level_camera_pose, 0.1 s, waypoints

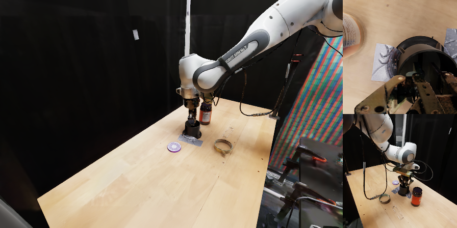R 114 415 616, 12 99 -3, -28 1 -96, 18. Camera 469, 0 49 87, 100 1 0
R529604404512599497472501404018

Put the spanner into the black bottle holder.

R530584403514599496472500404059
